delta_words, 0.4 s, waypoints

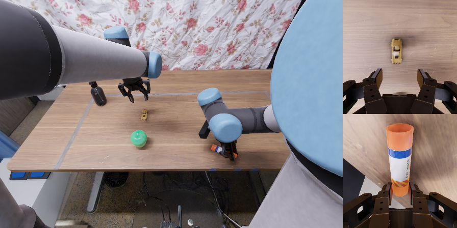R 244 592 334, 44 86 -25, 50 0 87, 25. L -156 487 564, 12 99 -2, 99 -12 2, 56. Camera 620, -1 72 69, 100 1 0

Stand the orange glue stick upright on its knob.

R left 7 up 33 away 2 tipaway 1 ccw 2 tipleft 1 close 24 L left 29 up 36 near 72 tipnear 6 ccw 2 tipright 36 close 10
